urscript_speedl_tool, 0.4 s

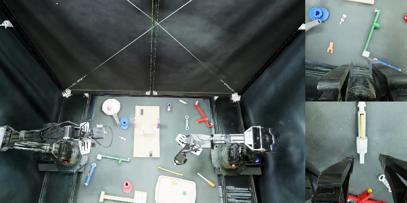R 229 1180 270, 2 100 6, -81 -2 59, 39. L -268 1016 253, 33 94 6, 17 0 -98, 25. Camera 1249, 2 90 43, 100 -2 0

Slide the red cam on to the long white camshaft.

speedl(in_tool([0.000, -0.002, 0.000, 0.00, 0.00, 0.00]), a=5) # right
rq_move(88) # right
speedl(in_tool([0.000, 0.000, 0.000, 0.00, 0.00, 0.00]), a=5) # left
rq_move(144) # left
